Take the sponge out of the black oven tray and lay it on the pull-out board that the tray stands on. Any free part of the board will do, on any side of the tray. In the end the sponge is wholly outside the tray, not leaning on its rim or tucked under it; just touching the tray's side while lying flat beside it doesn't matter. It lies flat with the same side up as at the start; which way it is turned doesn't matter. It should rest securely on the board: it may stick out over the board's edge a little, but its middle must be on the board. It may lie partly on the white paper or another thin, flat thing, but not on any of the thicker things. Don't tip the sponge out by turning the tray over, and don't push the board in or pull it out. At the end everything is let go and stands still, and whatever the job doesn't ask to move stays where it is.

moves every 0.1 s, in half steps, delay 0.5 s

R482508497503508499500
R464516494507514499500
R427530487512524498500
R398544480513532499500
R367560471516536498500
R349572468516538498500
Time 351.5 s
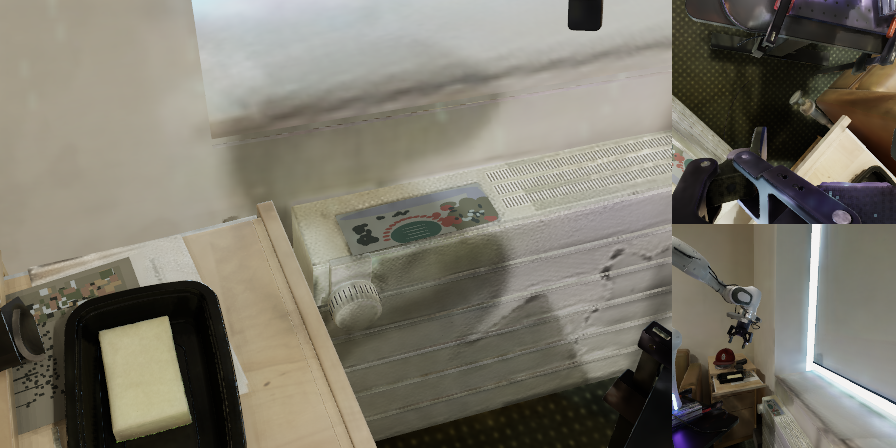C546 R545583380509594467455474414089e601479307

R338580468514538497500
R334584468514538497500
R336588472514538497500
R335588475514540497500
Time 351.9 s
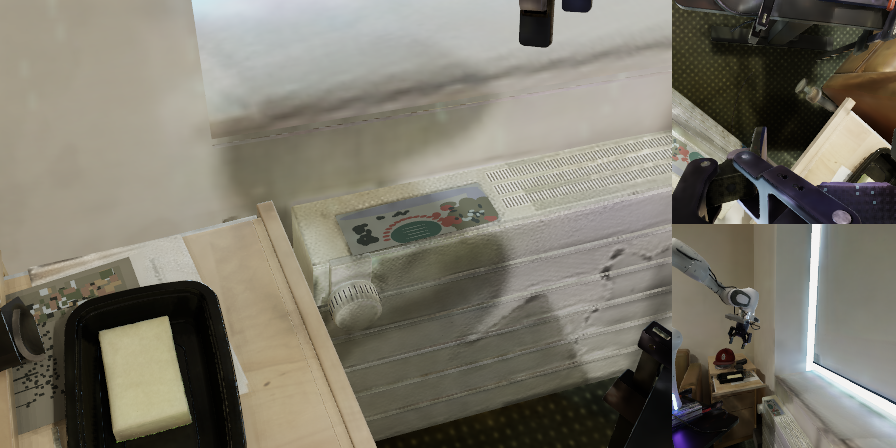C546 R538585379507595470448478417089e600479308

R335590480514540497500
R333592481514540497500
R336600484514540497500
R336606484514540497500
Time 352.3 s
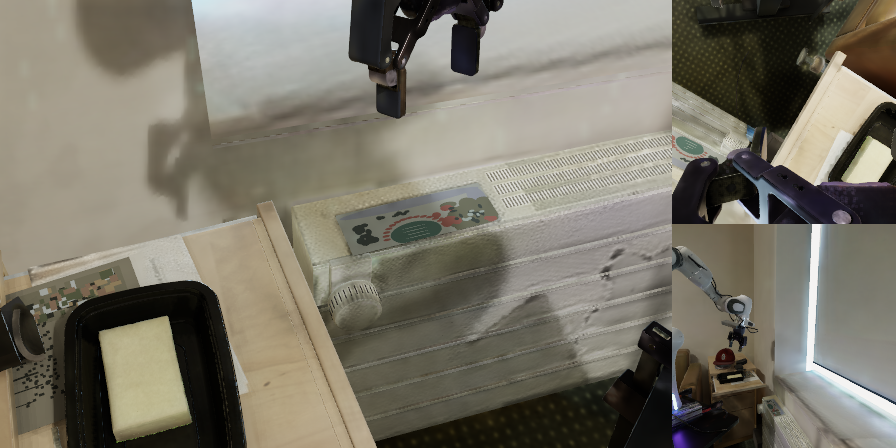C546 R513597373503598478433485427089e588479312

R342618485514540497500
R347626487514540497500
R369628494516538498500
R388626499517538496500
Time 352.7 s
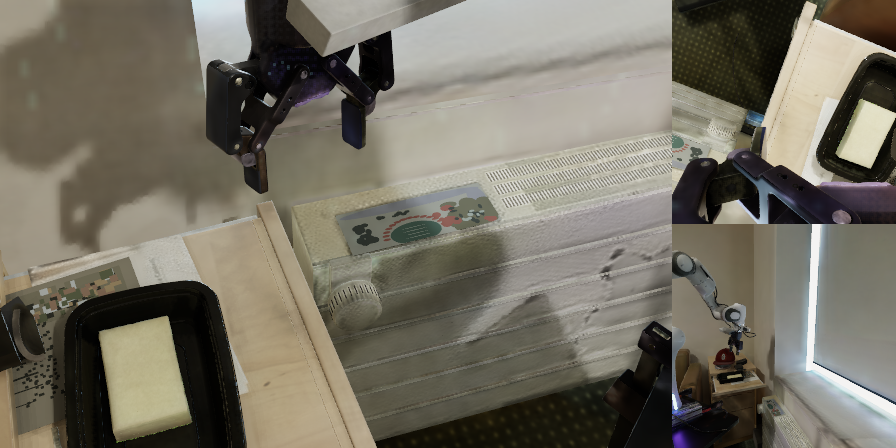C546 R490610368501599486421492439089e572482318

R418608505514530497500
R439592512512522498500
R460564518509514499500
R473542519506508500500
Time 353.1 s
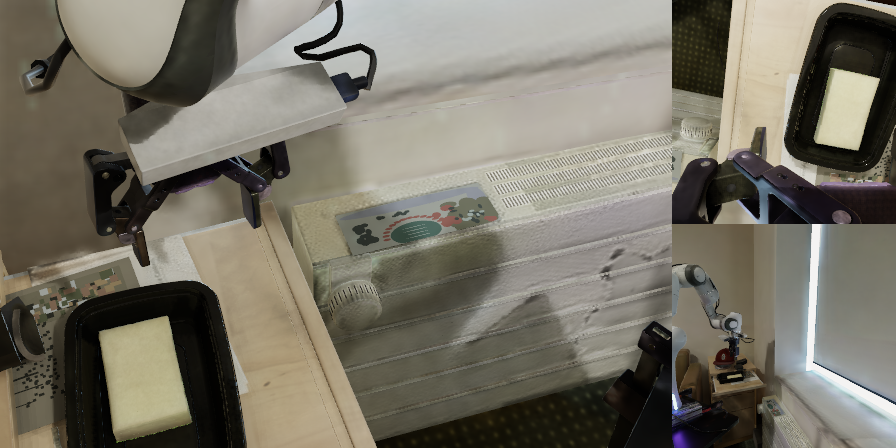C546 R468626363500600493411496454089e553490322

R482520518504504500500
R488506514
R491500511
R495498511
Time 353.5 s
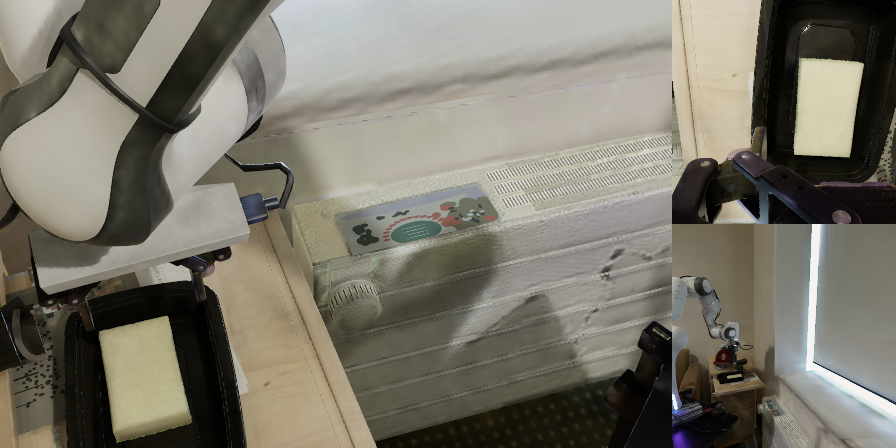C546 R457642361500600498406500467089e539501324

R496498509
R499498508
R499500508
R500500504
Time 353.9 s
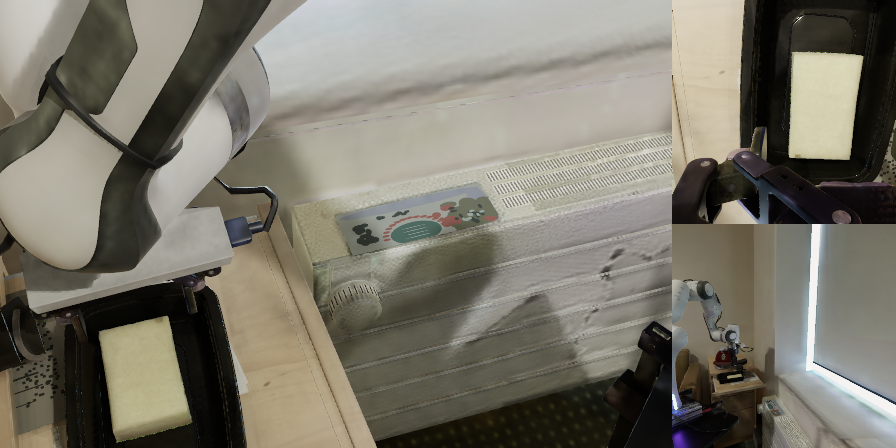C546 R455647362501600499405500468089e535504324

hold
hold
hold
hold
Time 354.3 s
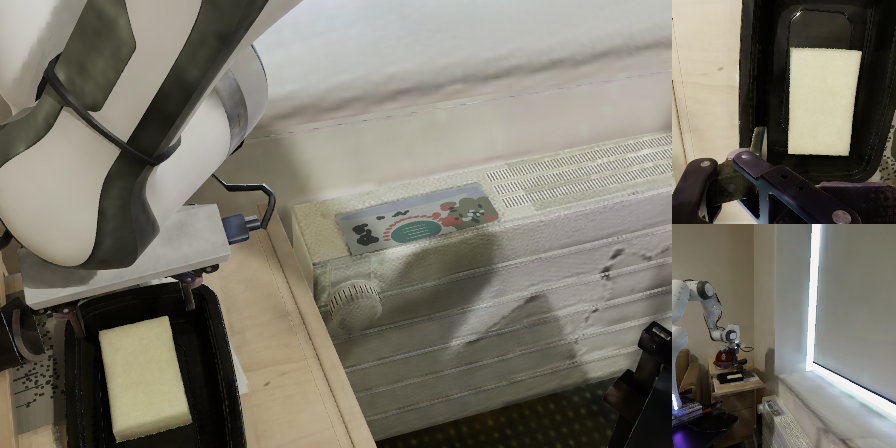C546 R454646363500600499405500469089e535505324

hold
hold
R496520500
R494540500
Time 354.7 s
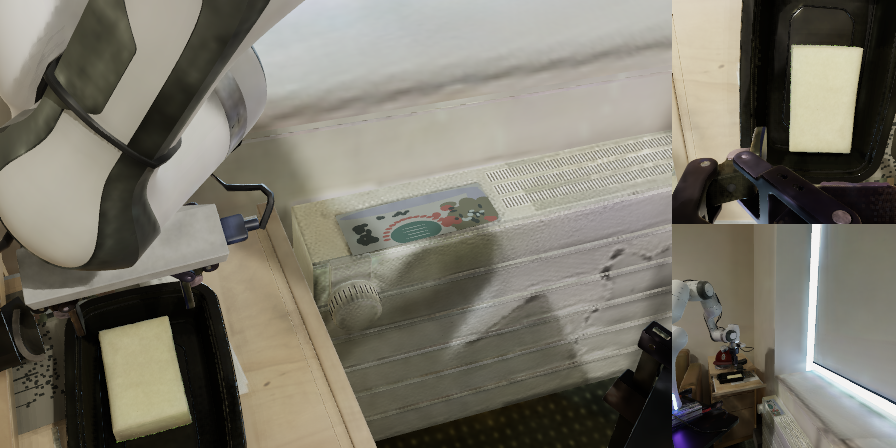C546 R454646363500600500405500469089e534505324

R491556501500502500500
R487564499
R487568499
R486566498
R488560497
R486552497
R487544495498502506500
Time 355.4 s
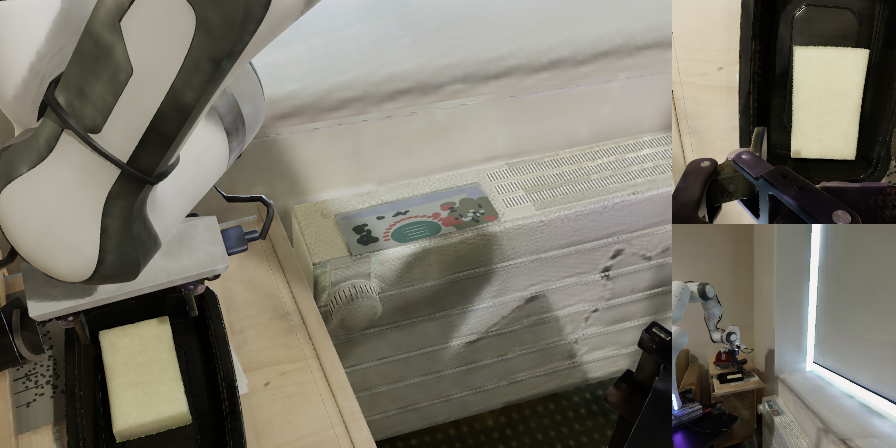C546 R455650364502600500405502469089e532507325

R488532493498504506500
R488526493496504505500
R489522491496504505500
R489520491496502505500
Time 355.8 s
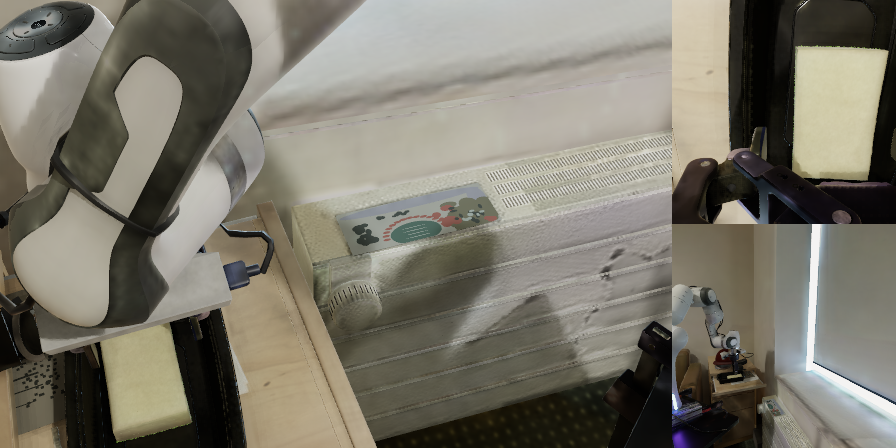C546 R455660364503600501405503469089e528513326

R489518491496502505500
R490516492496502505500
R490516492496502505500
R490512492496502505494
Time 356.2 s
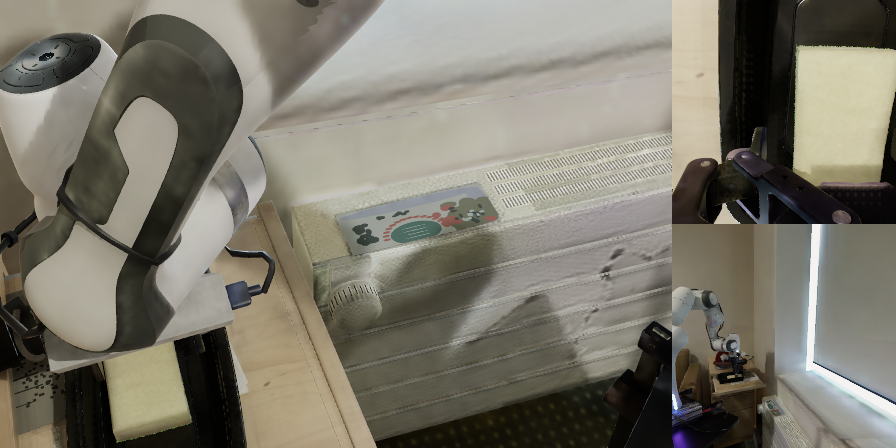C546 R454665365503600502405503469089e526517326

R491508490496502505494
R491506490496502505492
R491504490496504505500
R491502490496504505493
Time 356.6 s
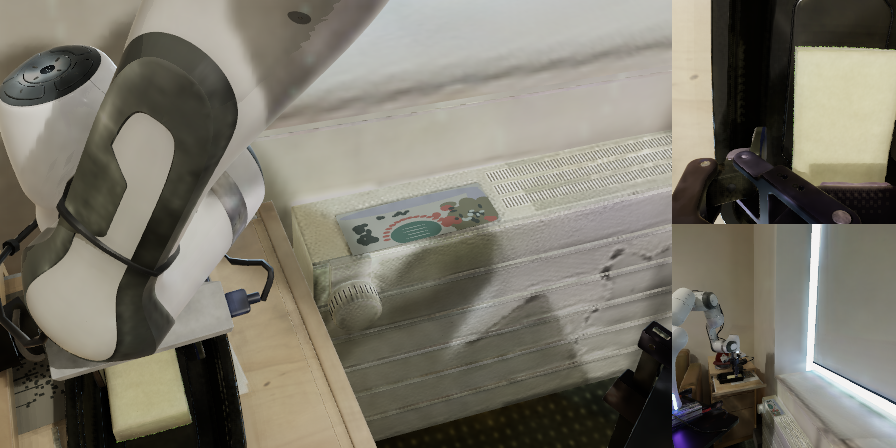C546 R454667365503600502405503469089e525518327

R491502490496504505500
R492504493496502505494
R497504497
R500502500497500501460
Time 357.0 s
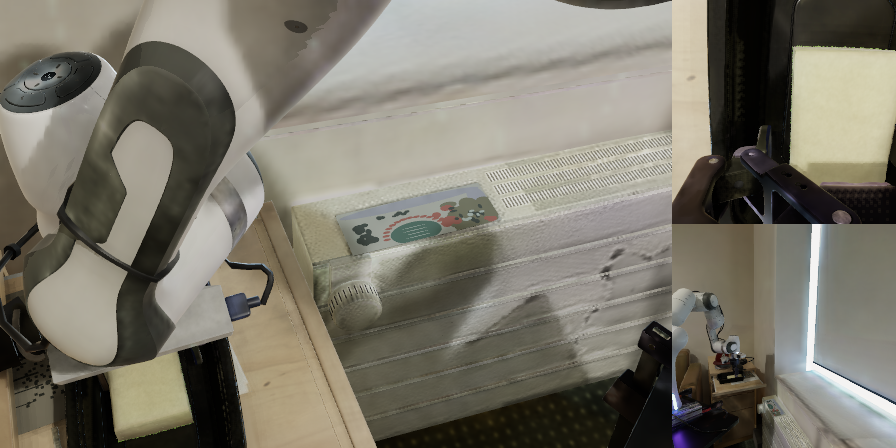C546 R454668365503600502405503469081e524519327

R501500503497498501460
R501498503499498502460
R502498501500498500460
R502498501500498500460
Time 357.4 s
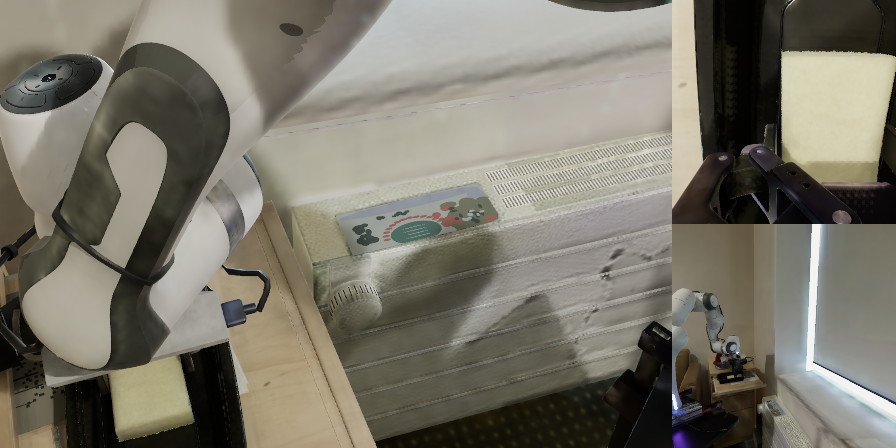C546 R453669363501600501404501471074e524519327

R503500499500498500460
hold
hold
hold
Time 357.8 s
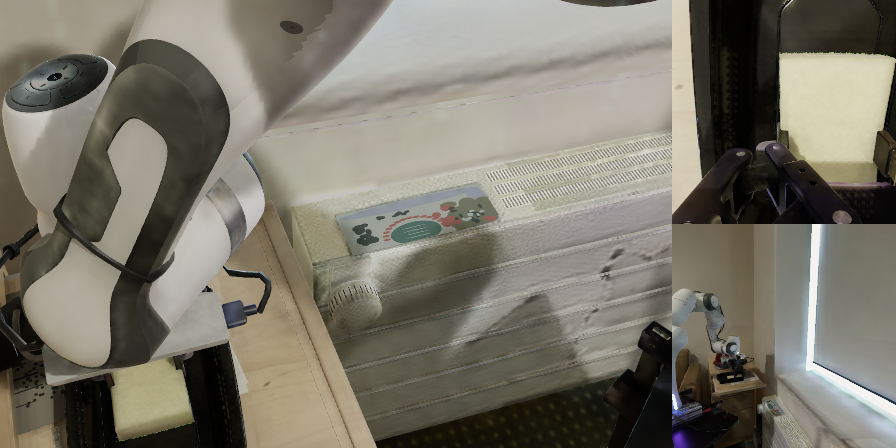C546 R453669363501600500404501471059e524520328

hold
hold
hold
hold
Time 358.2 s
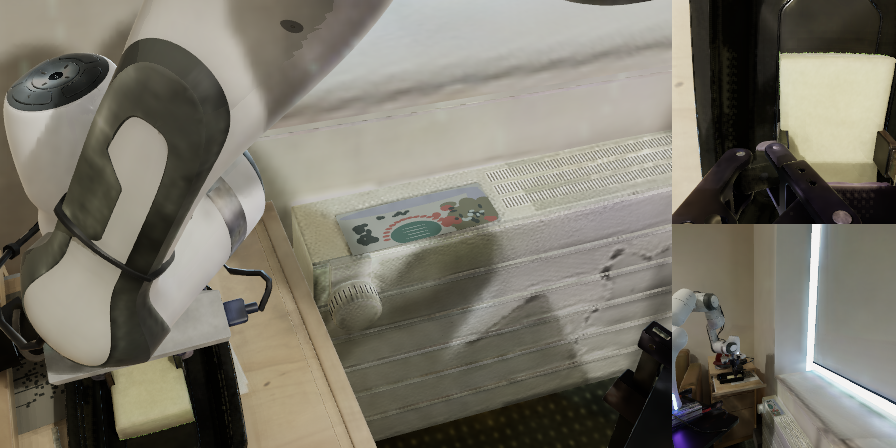C546 R453669364500600500404500470059e524519328

hold
R503474499
R503450499
R510408496
R523370492
R556376484
R589396478499498493490
R608424473499496493490
R621454470499496491490
R621472470500496494490
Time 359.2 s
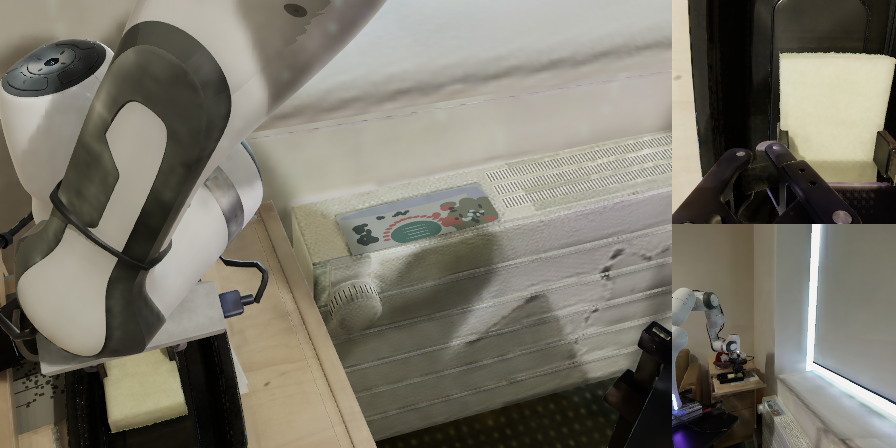C546 R451664364498600501404499470059e526517327

R615480472
R612488475503496499490
R610492474
R607494477503496499490
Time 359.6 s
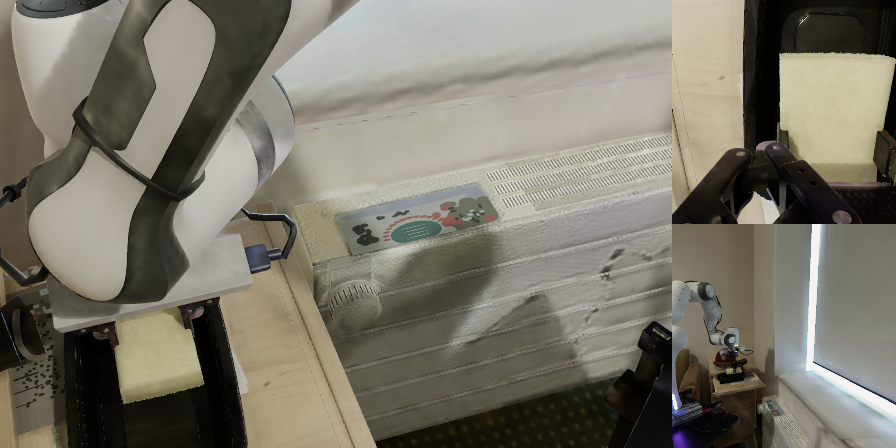C546 R459651362498600499405498470059e534505325

R587518482
R568538487
R548552494
R529546497
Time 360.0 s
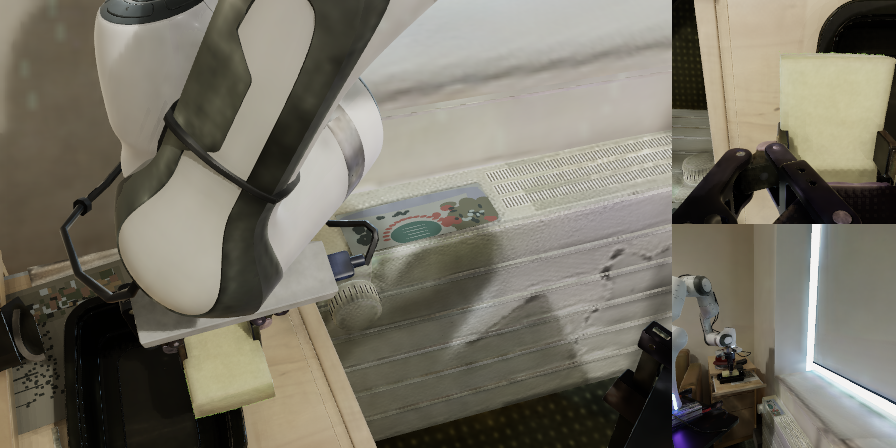C546 R474651358500600499405500468059e541499323

R513548501
R501546503
R496544505
R491540505
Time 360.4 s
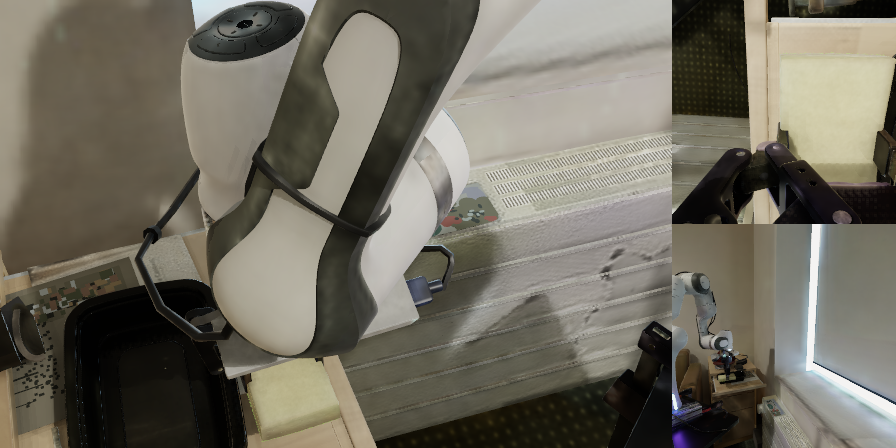C546 R487655355501600500406501467059e543497322

R488530508
R485526509
R484522508
R484524508
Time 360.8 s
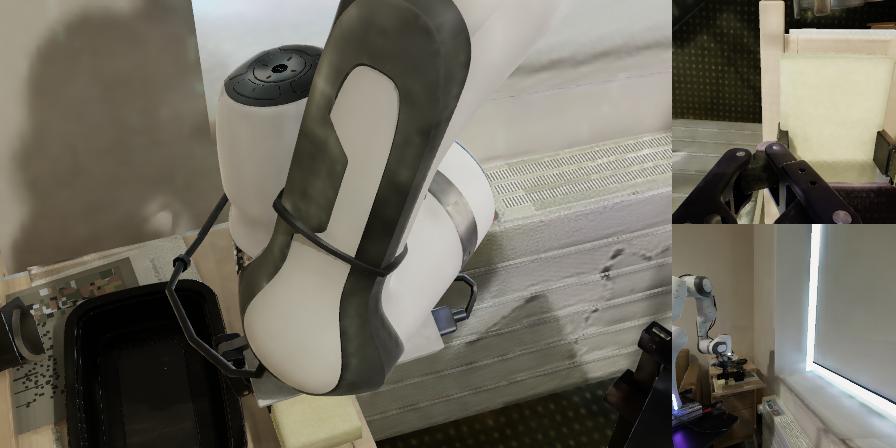C546 R491662354501600500406501467059e540500324

R484524508
R485524509
R485522509
R485516509
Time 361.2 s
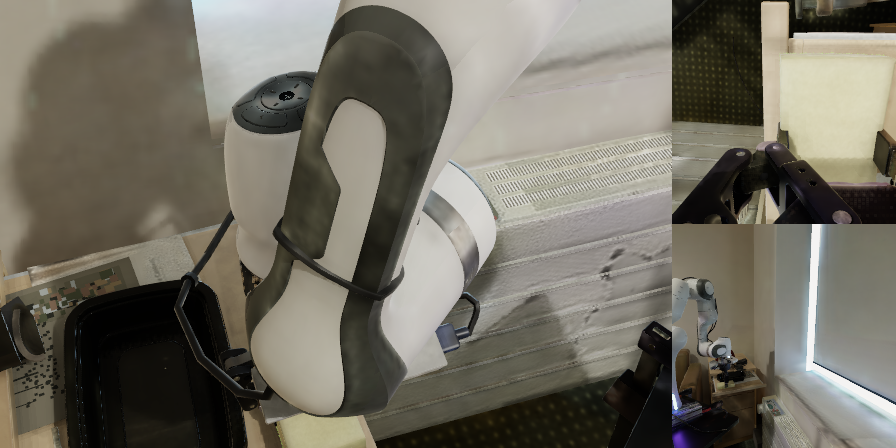C546 R492666353501600500406501467059e537503326

R486512507
R486508507
R486504507
R486504507
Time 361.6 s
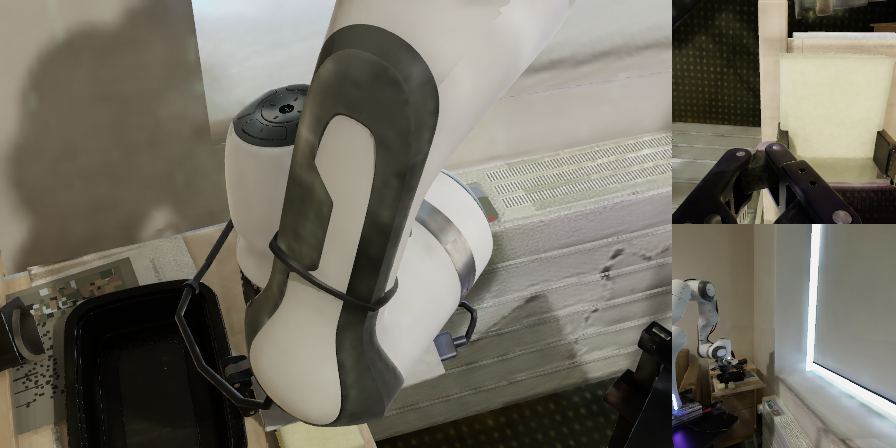C546 R492668353501600500406501467059e536504326

R486504507
R489504506
R492504503
R497504501
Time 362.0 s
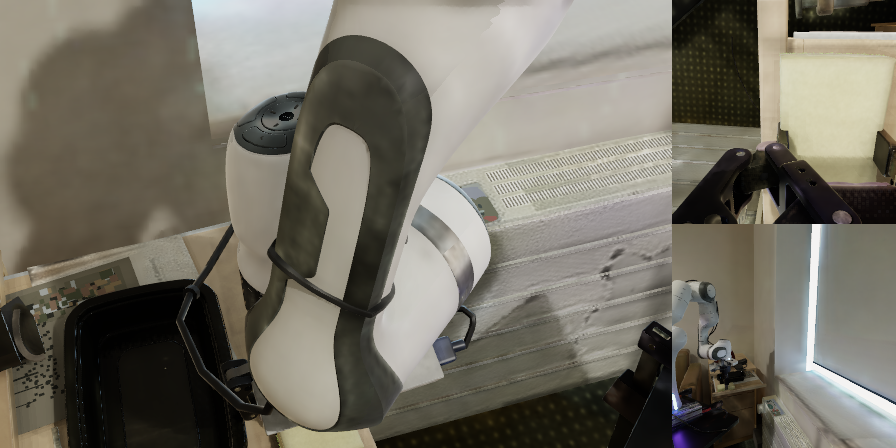C546 R492670353501600500406501467059e535506327

hold
hold
hold
hold
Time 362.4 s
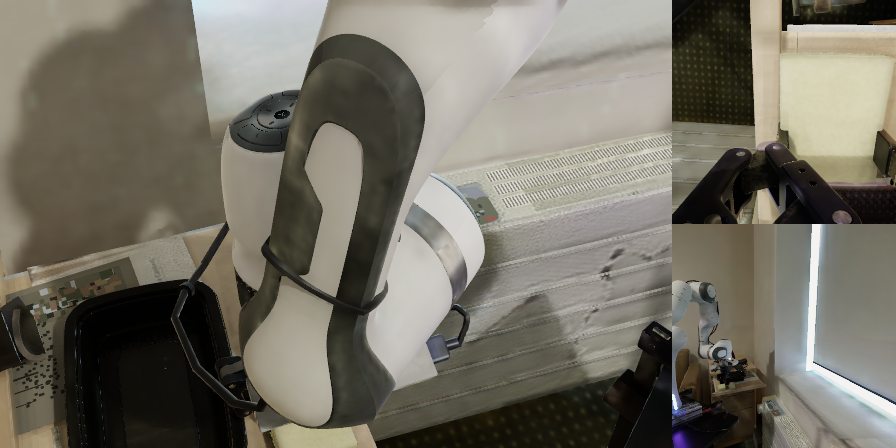C546 R490670354500600500406501467059e535506327

hold
hold
hold
hold
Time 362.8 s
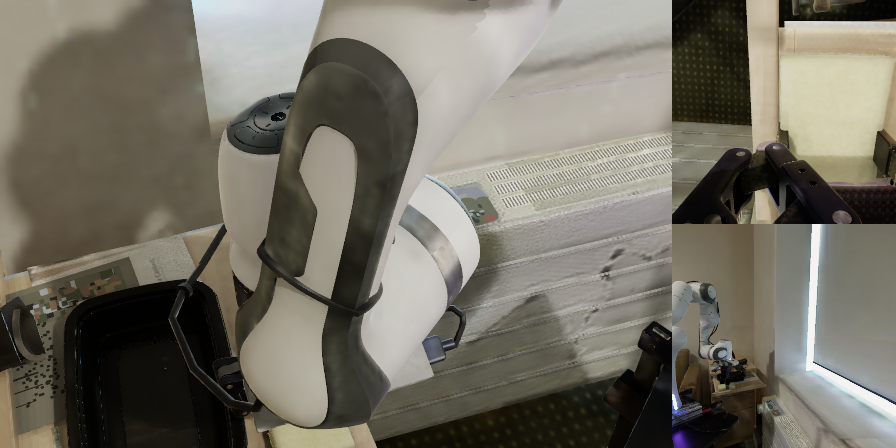C546 R490670355501600500406501467059e534507328

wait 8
R500496500500498500515
R500494500500498500515
R500492500500498500515
R500488500500500500509
R500470500
R502450501
R504418502
R508392501
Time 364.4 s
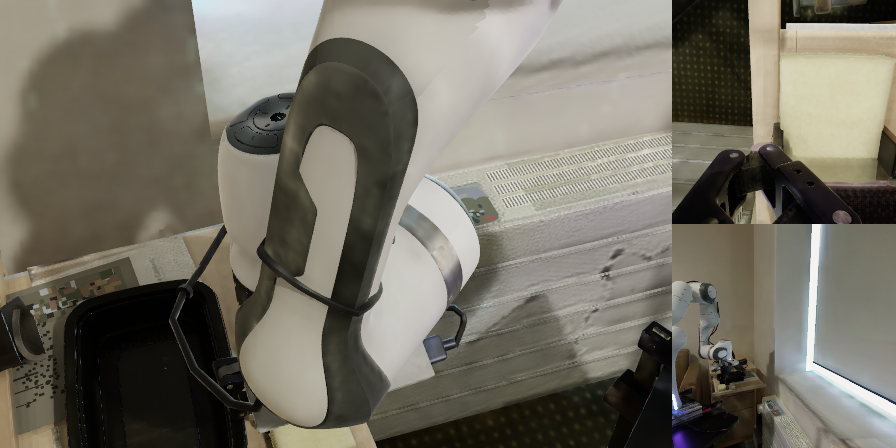C546 R490670354501600500406501467070e534507328

R512382498502500501515
R515382495504498502515
R516406493504498500512
R518430492
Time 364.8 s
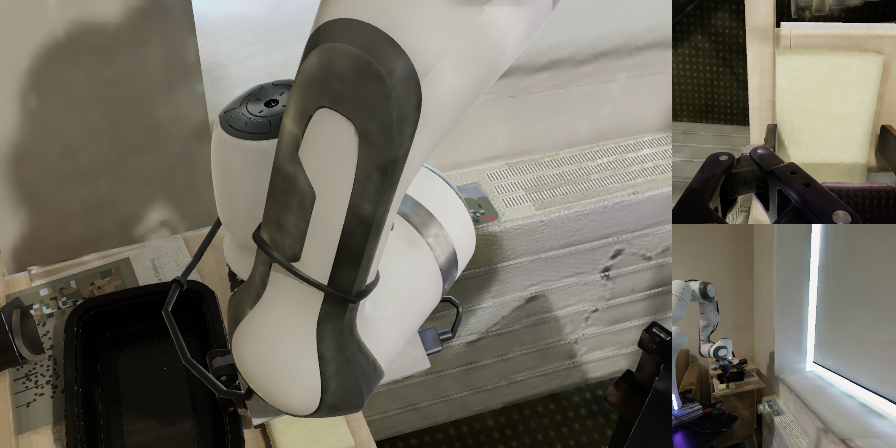C546 R489667354501600499406500467074e537504327

R518462494
R515484495
R512498498
R511502500
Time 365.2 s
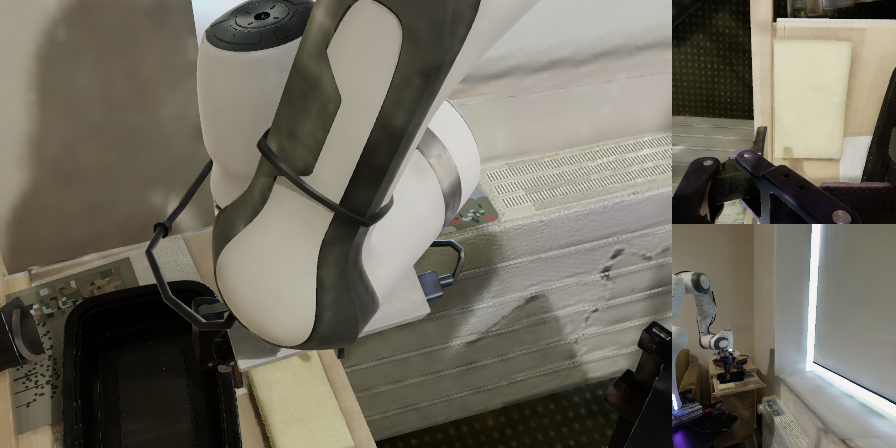C546 R487652355500600498406499466088e546495323

R508502501
R504502502
hold
hold
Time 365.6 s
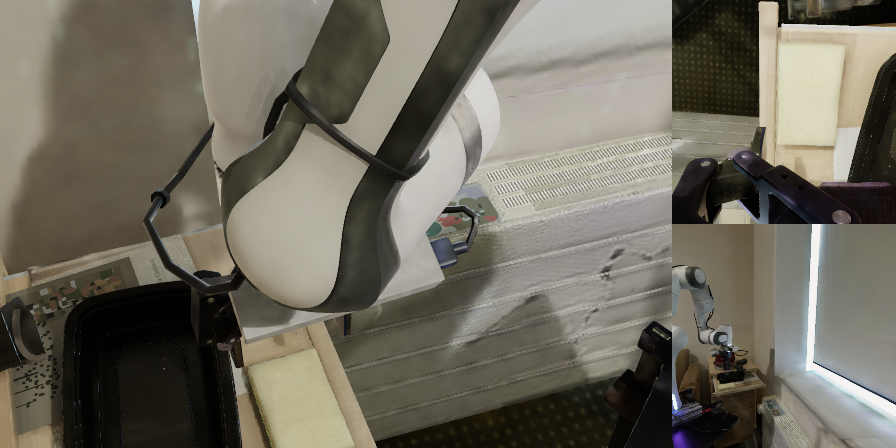C546 R489645354500600498406499465089e552490320

hold
hold
hold
hold
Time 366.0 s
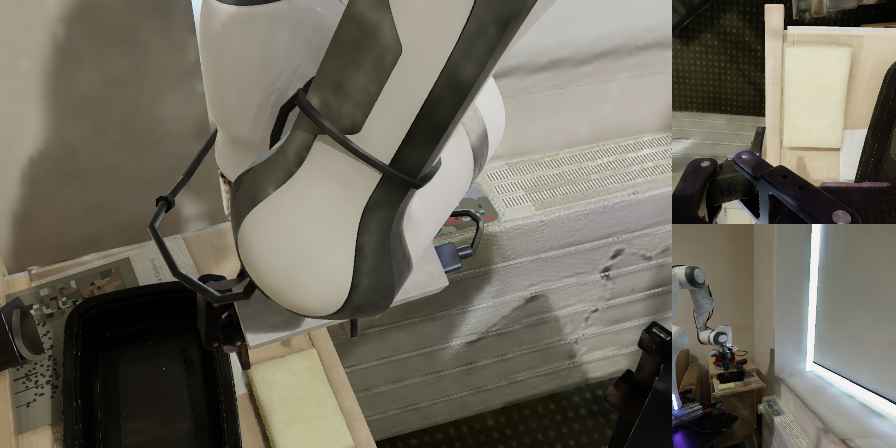C546 R490645354501600500406501466089e552490319

hold
hold
hold
hold
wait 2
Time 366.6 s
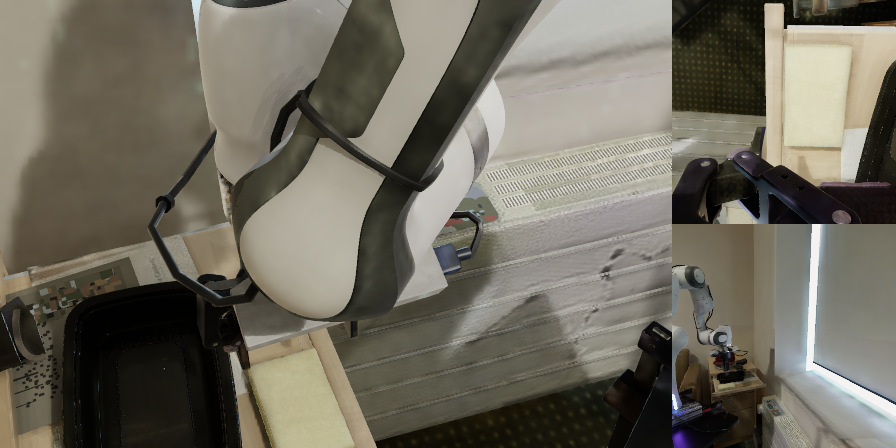C546 R490645354501600500406501466089e552490319

hold
hold
hold
hold
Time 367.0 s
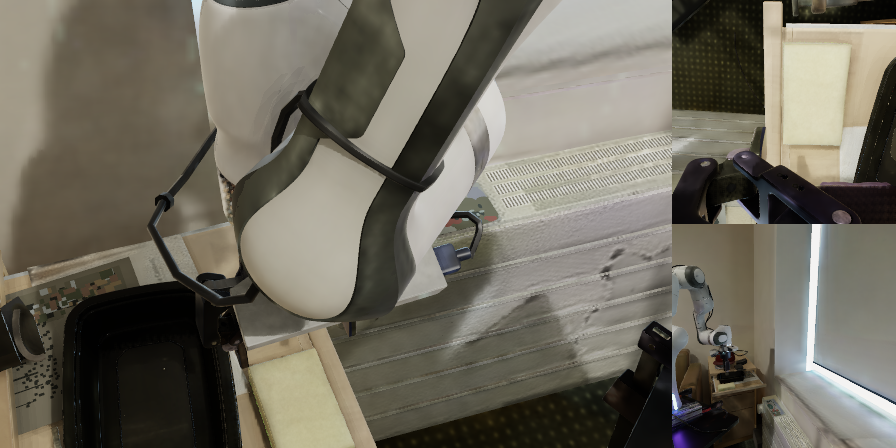C546 R490645355501600500406501466089e552490319

hold
hold
hold
hold
